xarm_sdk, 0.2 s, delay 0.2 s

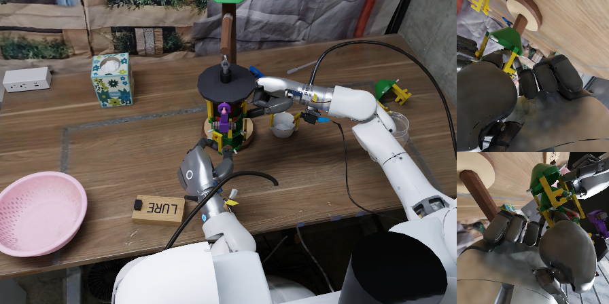R 514 17 247, -26 82 -51, -95 -30 1, 8, tips -70 -145 230, -69 -162 229, -35 -137 137, -14 -139 133, 0 -145 126. L 455 73 191, 70 -50 -51, 59 80 3, 6, tips -72 152 210, -74 168 212, -43 145 119, -22 148 118, -5 154 112. Camera -173 166 968, 61 -11 -78, -17 -99 0
right.set_servo_cartesian([513.9, 17.3, 246.9, 179.3, 59.7, -73.2])
right.set_gripper_position(73)
right.move_thumb(-69.6, -145.0, 229.6)
right.move_index(-68.6, -161.6, 229.3)
right.move_middle(-34.8, -136.9, 137.1)
right.move_ring(-14.0, -139.0, 133.2)
right.move_little(0.3, -144.9, 125.9)
left.set_servo_cartesian([455.4, 73.1, 190.6, 176.8, 59.1, 140.8])
left.set_gripper_position(53)
left.move_thumb(-72.4, 151.6, 210.2)
left.move_index(-73.9, 167.6, 211.8)
left.move_middle(-42.8, 144.8, 119.1)
left.move_ring(-22.2, 148.2, 117.5)
left.move_little(-5.3, 154.1, 112.1)

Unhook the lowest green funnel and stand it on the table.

right.set_servo_cartesian([514.1, 17.3, 246.9, 179.3, 59.7, -73.2])
right.set_gripper_position(0)
right.move_thumb(-69.6, -144.9, 229.6)
left.set_servo_cartesian([455.4, 71.7, 162.4, 176.9, 59.2, 140.6])
left.set_gripper_position(0)
left.move_thumb(-72.5, 151.4, 210.3)
left.move_index(-73.7, 167.1, 211.6)
